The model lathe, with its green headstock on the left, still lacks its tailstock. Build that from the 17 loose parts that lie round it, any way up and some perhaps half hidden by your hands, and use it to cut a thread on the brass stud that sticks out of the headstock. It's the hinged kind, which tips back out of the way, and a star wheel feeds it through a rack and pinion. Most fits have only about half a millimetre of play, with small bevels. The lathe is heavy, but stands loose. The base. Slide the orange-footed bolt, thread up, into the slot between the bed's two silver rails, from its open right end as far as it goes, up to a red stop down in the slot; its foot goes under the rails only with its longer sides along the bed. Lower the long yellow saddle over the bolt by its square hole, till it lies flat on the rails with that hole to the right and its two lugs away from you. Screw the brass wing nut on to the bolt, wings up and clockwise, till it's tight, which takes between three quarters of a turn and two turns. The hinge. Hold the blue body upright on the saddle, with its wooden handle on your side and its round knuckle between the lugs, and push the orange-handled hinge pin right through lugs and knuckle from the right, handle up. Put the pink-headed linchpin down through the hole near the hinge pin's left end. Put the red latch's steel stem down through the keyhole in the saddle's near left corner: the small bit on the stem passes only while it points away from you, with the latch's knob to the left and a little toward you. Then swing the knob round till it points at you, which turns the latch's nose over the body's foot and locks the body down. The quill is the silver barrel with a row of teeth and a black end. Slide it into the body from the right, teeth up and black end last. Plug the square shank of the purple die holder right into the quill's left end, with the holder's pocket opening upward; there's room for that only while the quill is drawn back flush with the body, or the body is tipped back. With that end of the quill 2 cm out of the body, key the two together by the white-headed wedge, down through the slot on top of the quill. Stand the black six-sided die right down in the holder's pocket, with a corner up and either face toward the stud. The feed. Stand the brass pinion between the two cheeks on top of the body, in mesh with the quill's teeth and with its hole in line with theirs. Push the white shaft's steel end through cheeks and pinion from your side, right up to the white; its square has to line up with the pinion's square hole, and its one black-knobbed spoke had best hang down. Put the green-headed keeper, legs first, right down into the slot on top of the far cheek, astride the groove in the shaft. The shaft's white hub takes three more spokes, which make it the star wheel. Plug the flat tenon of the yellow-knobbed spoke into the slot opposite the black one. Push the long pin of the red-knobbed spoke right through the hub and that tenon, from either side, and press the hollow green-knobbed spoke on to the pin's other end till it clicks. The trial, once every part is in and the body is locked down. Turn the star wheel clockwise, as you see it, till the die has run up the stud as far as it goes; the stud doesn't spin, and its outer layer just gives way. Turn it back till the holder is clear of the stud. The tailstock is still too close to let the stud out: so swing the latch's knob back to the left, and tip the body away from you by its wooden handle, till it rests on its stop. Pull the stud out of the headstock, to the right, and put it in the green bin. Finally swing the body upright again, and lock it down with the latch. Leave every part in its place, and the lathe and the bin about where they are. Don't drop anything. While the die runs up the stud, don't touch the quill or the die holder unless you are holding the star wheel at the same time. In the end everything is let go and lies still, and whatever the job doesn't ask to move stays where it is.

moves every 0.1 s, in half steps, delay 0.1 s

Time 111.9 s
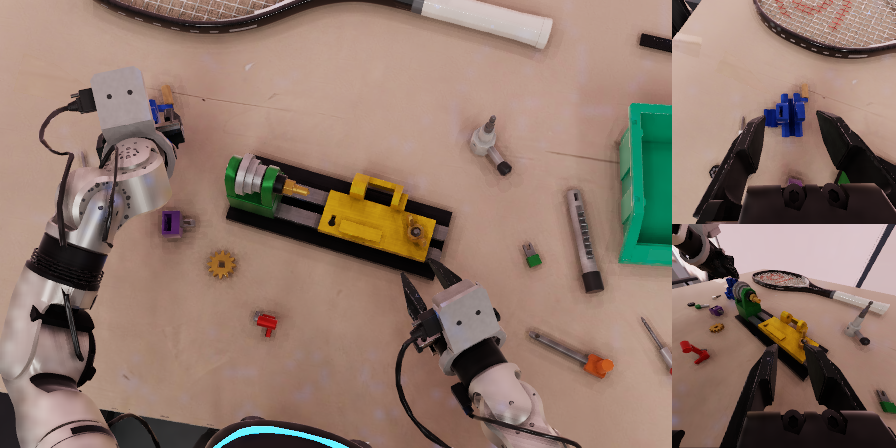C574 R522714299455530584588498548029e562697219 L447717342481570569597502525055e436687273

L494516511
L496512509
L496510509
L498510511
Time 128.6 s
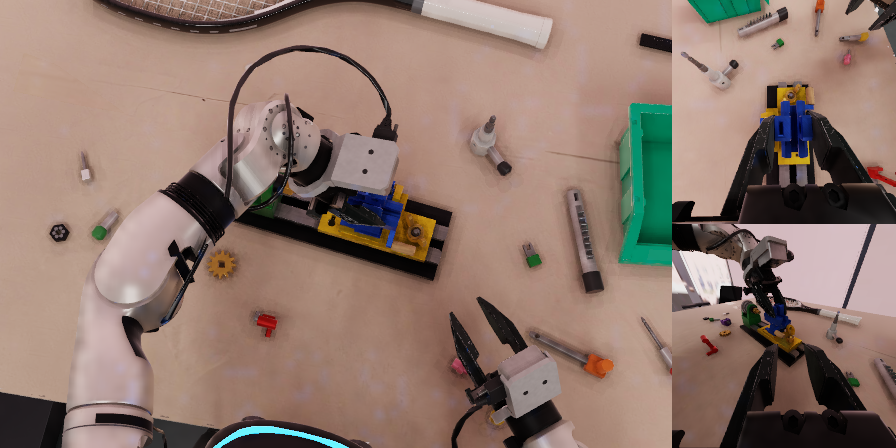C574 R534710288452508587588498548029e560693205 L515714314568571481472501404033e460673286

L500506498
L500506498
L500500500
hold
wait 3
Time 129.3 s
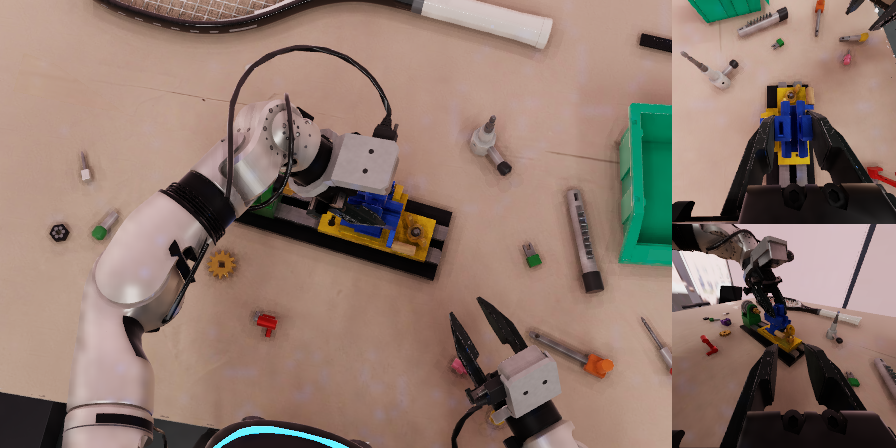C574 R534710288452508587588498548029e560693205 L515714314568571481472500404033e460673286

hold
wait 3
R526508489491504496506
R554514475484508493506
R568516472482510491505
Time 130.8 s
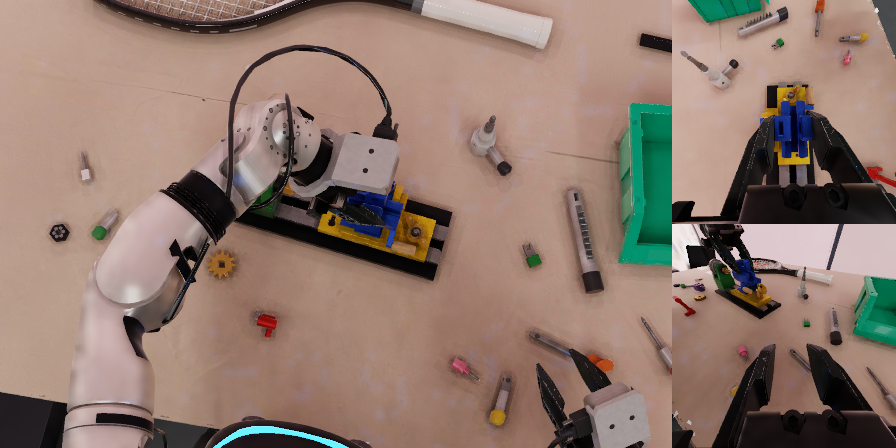C574 R559718275464535586592499539035e564680198 L515714314568571481472500404033e460673286

R567510478486510493500
R558508482489510494500
R540504488493508495500
R535502489495506495500
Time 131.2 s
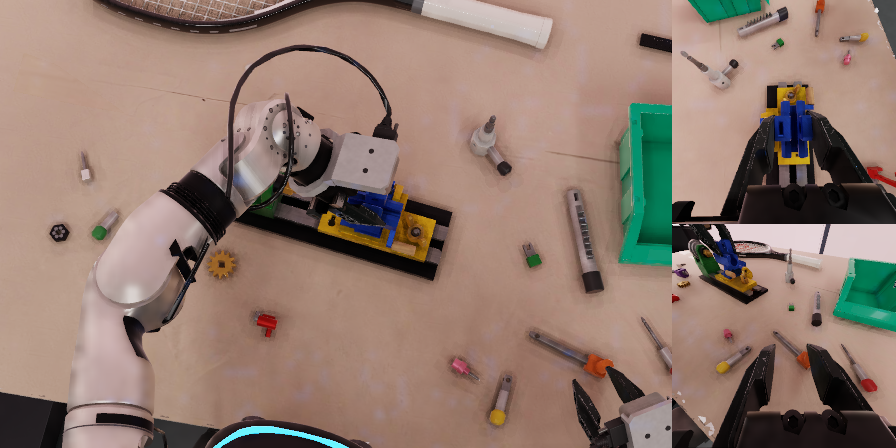C574 R569721271470544585594498535035e565677198 L515714314568571481472500404033e460673286

R531502492495506497500
R533502491495506495500
R529502492495506497500
R529502492495504497500
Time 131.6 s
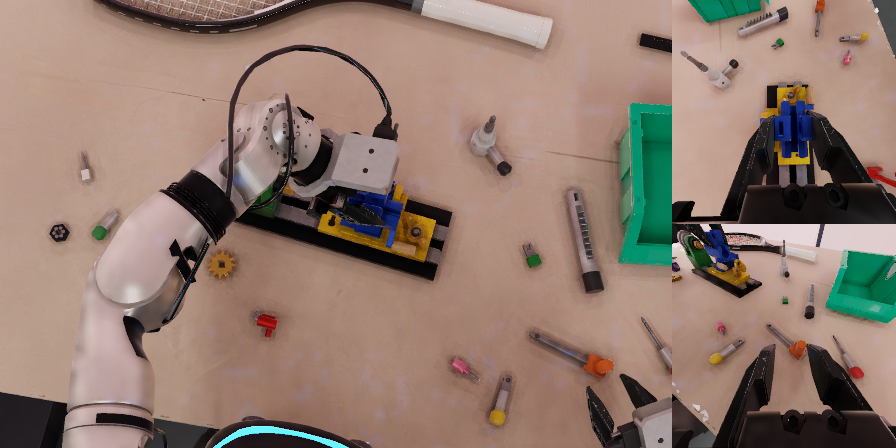C574 R572721270471546584594498533035e566676198 L515714314568571481472500404033e460673286

R527502493495504497500
R527500493495506497500
R524498495495506497500
R520496498
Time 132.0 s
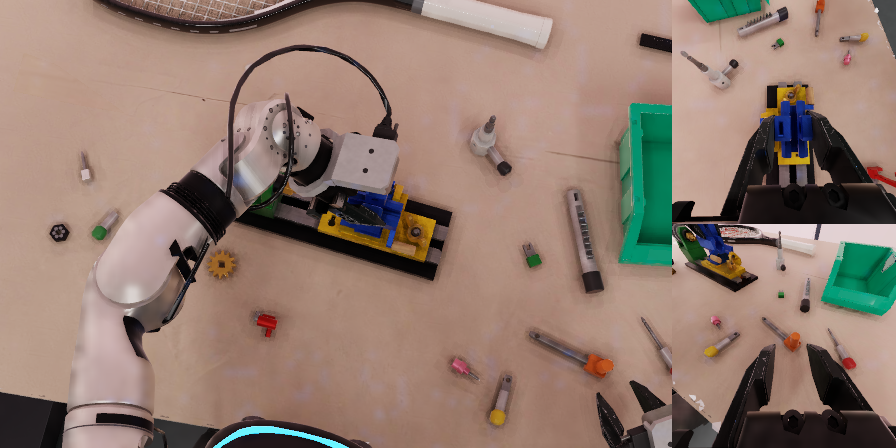C574 R575722269473549583595498532035e566676198 L515714314568571481472500404033e460673286

R516498499
R512496500
R512496500
R510496500
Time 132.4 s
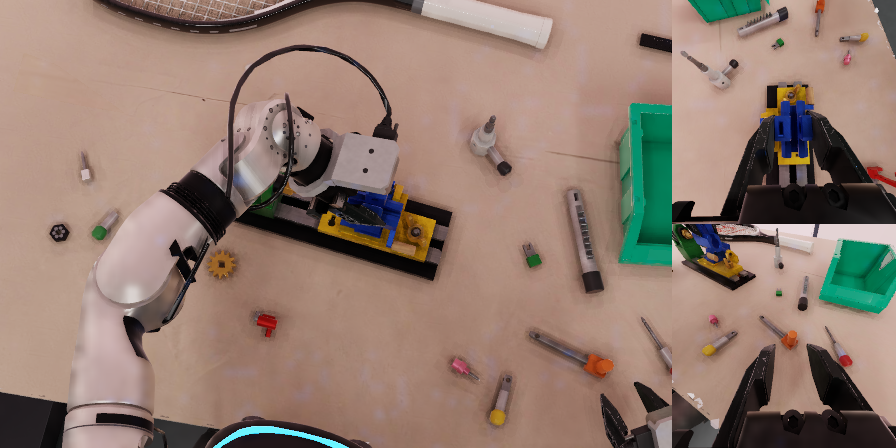C574 R575722268474550582595498532035e566676199 L515714314568571481472500404033e460673286

R511496502
R508496500
R506498501
hold
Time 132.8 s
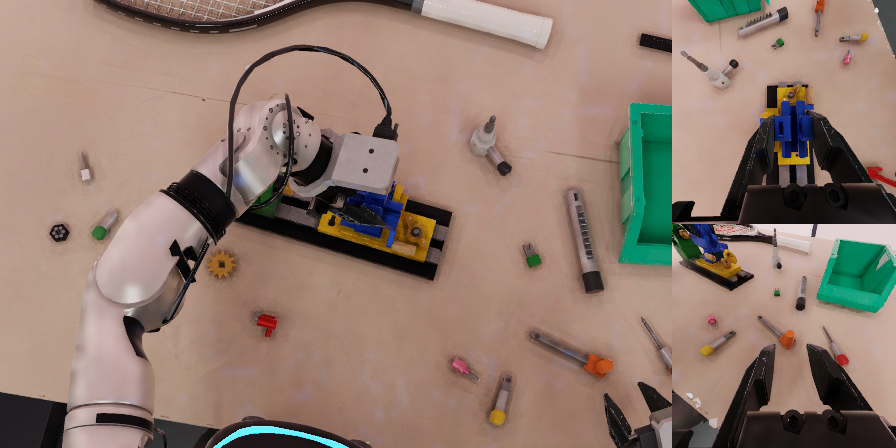C574 R576722268474550583595498531035e566675199 L515714314568571481472500404033e460673286

hold
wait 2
R496510511
R492520522
R491522518
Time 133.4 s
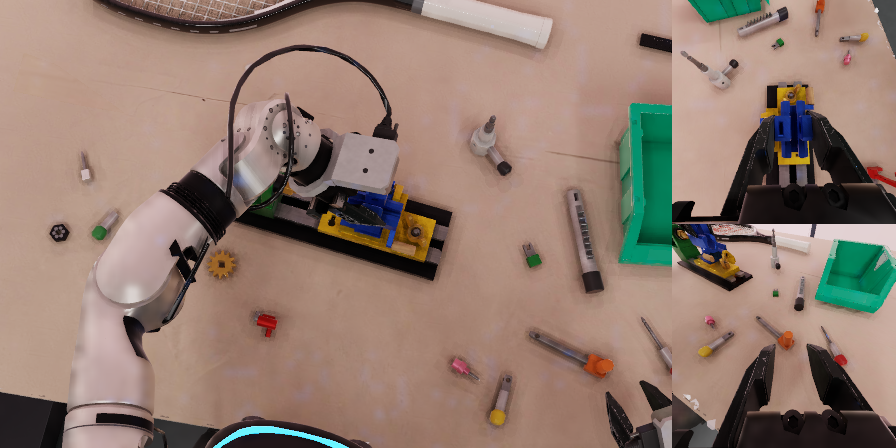C574 R577722271475549584595497530035e566676200 L515714314568571481472500404033e460673286

R492528512498498500500
R492526512
R491526514
R491522506
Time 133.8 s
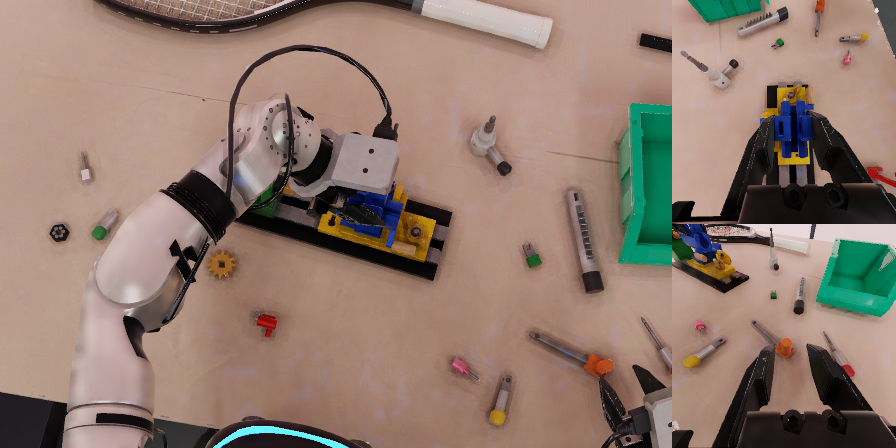C574 R576725274474548584595498531035e567680202 L515714314568571481472500404033e460673286

R493518505
R491516508498500502500
R492514510
R492516510
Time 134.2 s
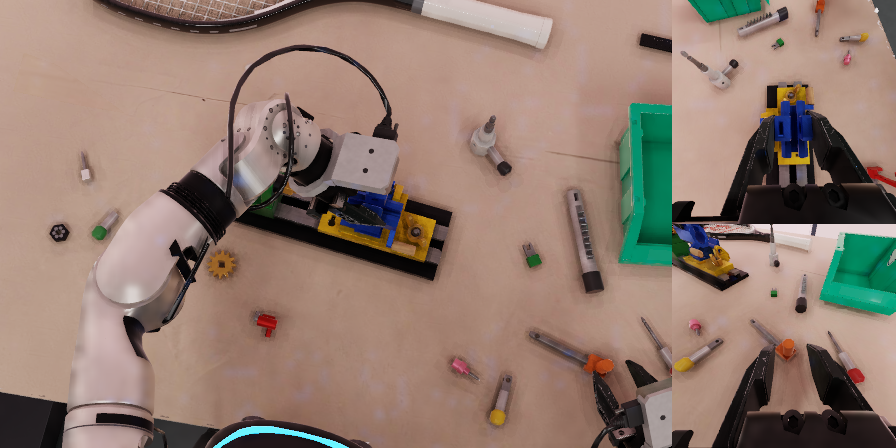C574 R575727275474548584595499530035e566682204 L515714314568571481472500404033e460673286

R494516509
R493514507
R495510503
R494508501
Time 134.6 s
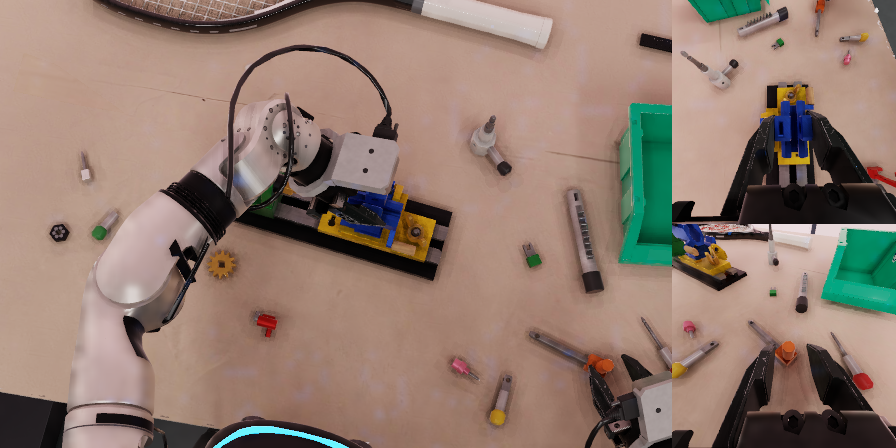C574 R575729276474549583595499530035e566683205 L515714314568571481472500404033e460673286

R494504501500498500465
R494504501500498500465
R496502501500498500479
R496502501500498500488
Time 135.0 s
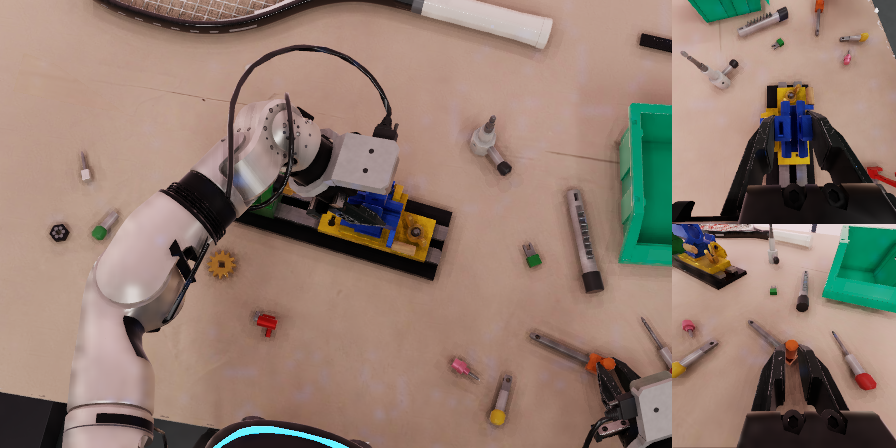C574 R575729277474549583595499530013e566684205 L515714314568571481472500404033e460673286

R498502500500498500488
R498502500500498500488
hold
hold
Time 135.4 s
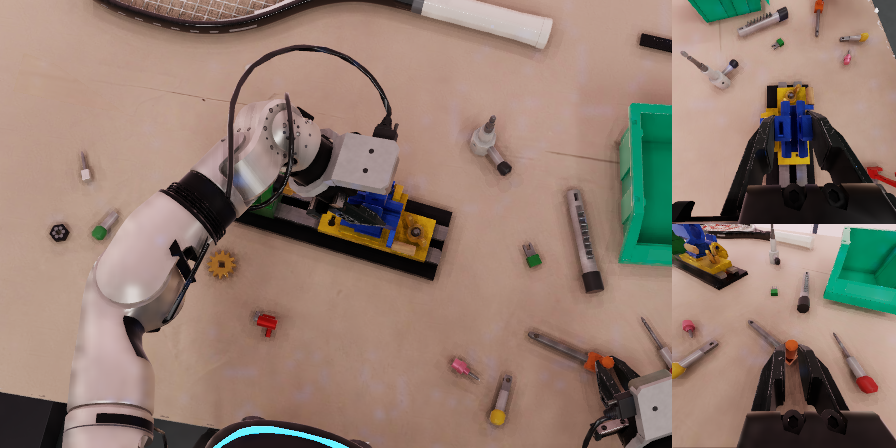C574 R574729277474548583595499531013e566683205 L515714314568571481472500404033e460673286

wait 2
R500490498
R502478498
R501454496
R504434499
R488426531509502504490
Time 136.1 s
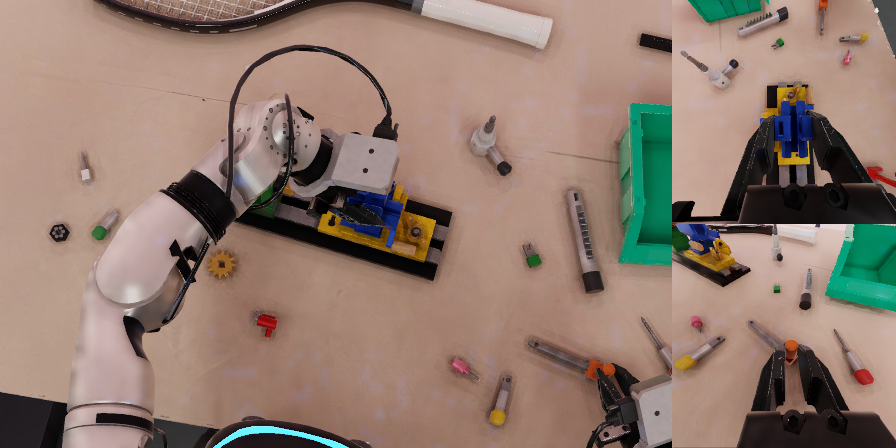C574 R574726274473552581595499532013e567680204 L515714314568571481472500404033e460673286

R473432560510502508490
R469448567508502511490
R462464567504500509490
R456478566502498510490
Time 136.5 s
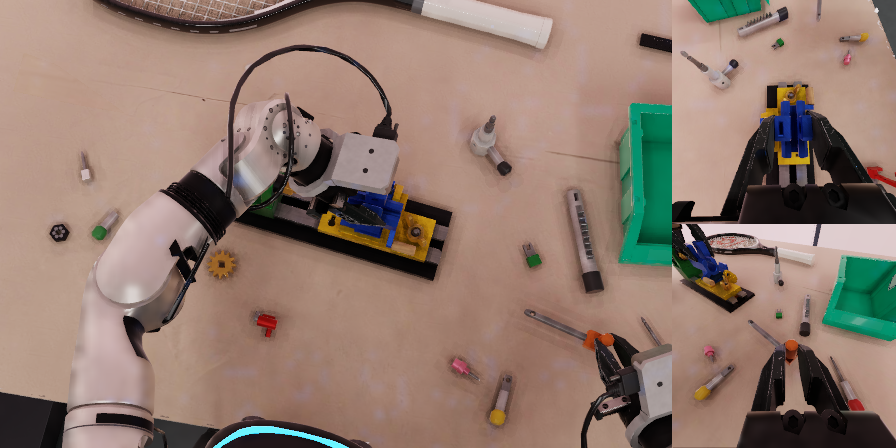C574 R571718283472548583595501531013e569677206 L515714314568571481472500404033e460673286

R448486568500496508490
R466492544497498507490
R461500540497498505490
R455500548498496502490
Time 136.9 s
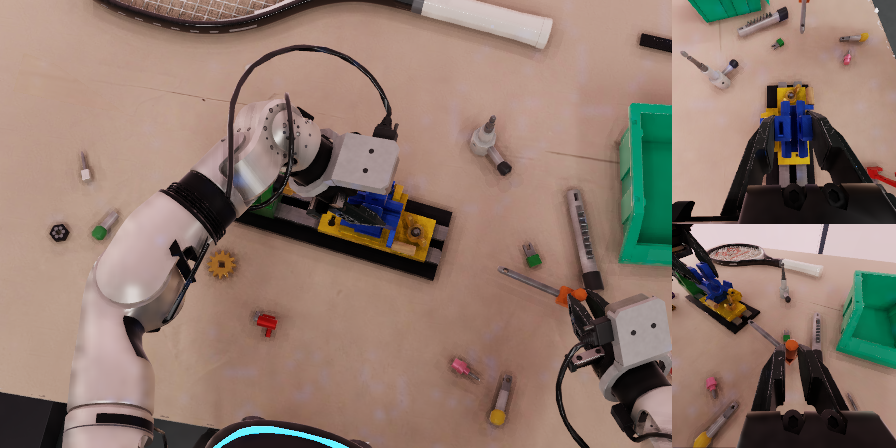C574 R564716293469547582594504533013e571679214 L515714314568571481472500404033e460673286

R442494565500492502490
R461500540498494500490
R462508536498494498490
R460508543501494494490
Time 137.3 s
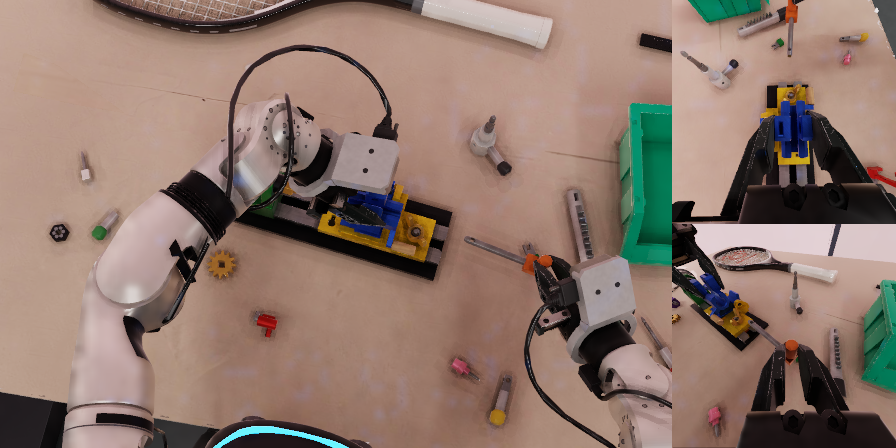C574 R555716301465547581593506536013e570683221 L515714314568571481472500404033e460673286

R450502555503490493490
R465504540501494494490
R471508530501494494490
R475506527501496494490
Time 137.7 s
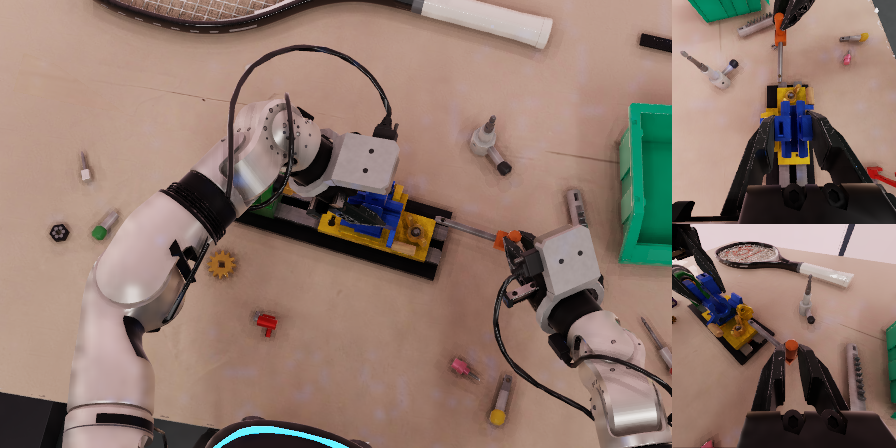C574 R548718309463549579591504541013e569686229 L515714314568571481472500404033e460673286

R475502529503496493490
R480502524503496495490
R484500522505496497490
R487494519505496497490
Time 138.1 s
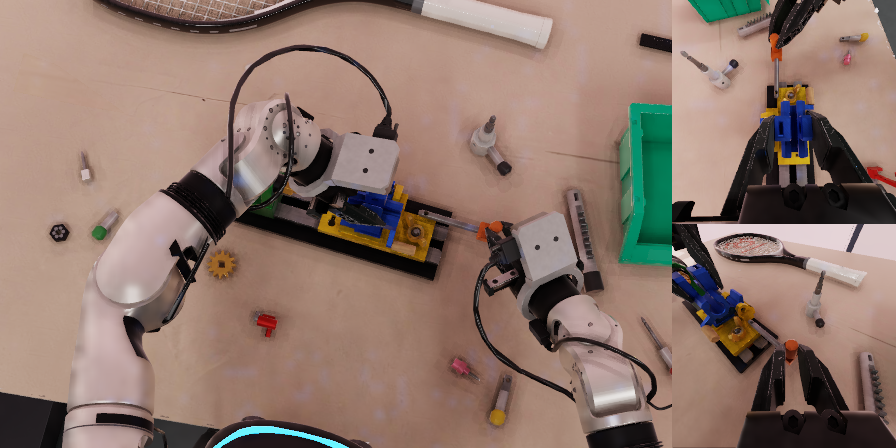C574 R544721312462551577590502543013e567688233 L515714314568571481472500404033e460673286

R485486517506498499490
R483484516506498499490
R480484514
R478482513506498501490
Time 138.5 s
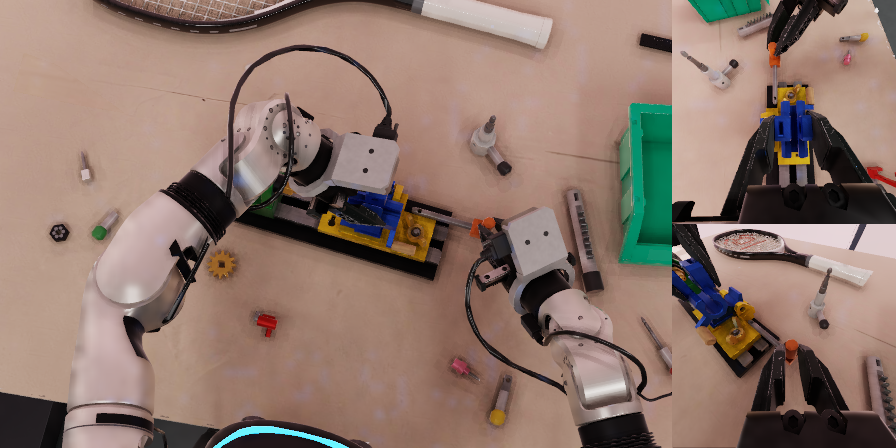C574 R542722313462551577590501543013e566689235 L515714314568571481472500404033e460673286

R484480511506498501490
R488480511506498501490
R492480510506498501490
R492480510506498501490
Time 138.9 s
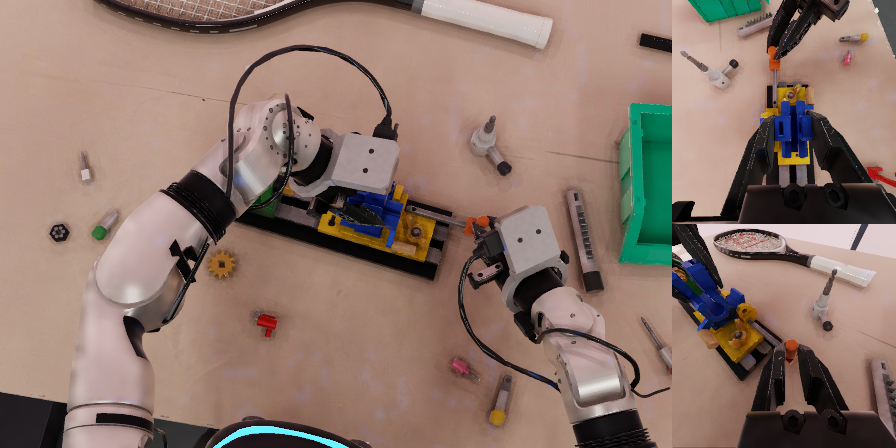C574 R541722314462551577590501543013e565690235 L515714314568571481472500404033e460673286

R492480510506498501490
R492480510506498501490
R493484507
R495488505
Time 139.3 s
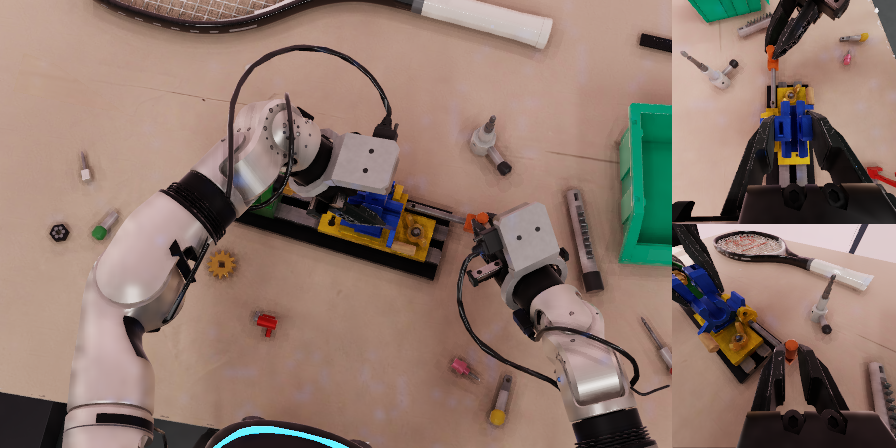C574 R541721314463551578590500543013e565689236 L515714314568571481472500404033e460673286

R495490503
R496490503
R496492503
R496494503
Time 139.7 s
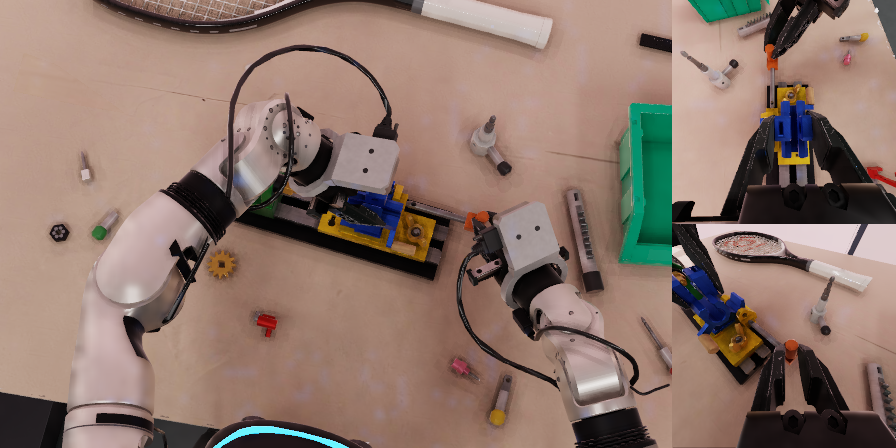C574 R541720315463551578590499543013e565689236 L515714314568571481472500404033e460673286

R496496501
R496496501
R496496501
R496498501
R496498501
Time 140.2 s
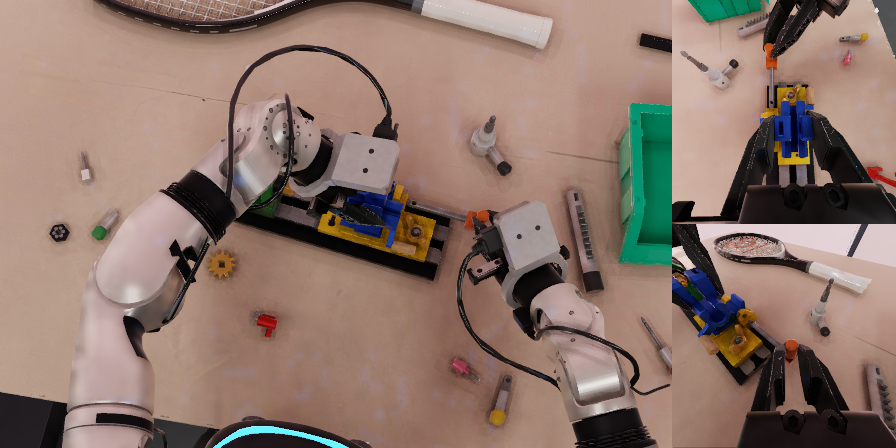C574 R541720315463550578590499543013e566689236 L515714314568571481472500404033e460673286

hold
R494496501502500502490
R492492502503498504490
R492492502
R492496500
R492498500
R494500499
